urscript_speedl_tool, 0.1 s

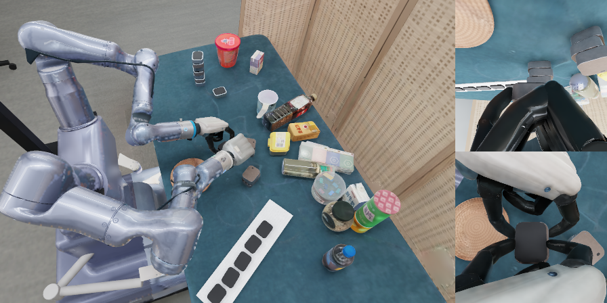R -1 783 502, -39 81 45, 76 0 65, 39, tips 8 94 120, -3 127 144, -13 80 91, -31 83 85, -46 81 73. L -14 802 517, 46 73 -50, 74 0 67, 46, tips 13 93 120, 31 131 139, 33 73 86, 42 80 64, 58 79 56. Camera 907, 0 85 53, 100 0 0

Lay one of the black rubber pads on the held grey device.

speedl(in_tool([0.000, 0.000, 0.000, 0.00, 0.00, 0.00]), a=5) # right
rq_move(192) # right
set_thumb([0.000, 0.000, 0.000]) # right
set_index([0.000, 0.000, 0.000]) # right
set_middle([0.000, 0.000, 0.000]) # right
set_ring([0.000, 0.000, 0.000]) # right
set_little([0.000, 0.000, 0.000]) # right
speedl(in_tool([0.000, 0.000, 0.000, 0.00, 0.00, 0.00]), a=5) # left
rq_move(190) # left
set_thumb([0.000, 0.000, 0.000]) # left
set_index([0.000, 0.000, 0.000]) # left
set_middle([0.000, 0.000, 0.000]) # left
set_ring([0.000, 0.000, 0.000]) # left
set_little([0.000, 0.000, 0.000]) # left
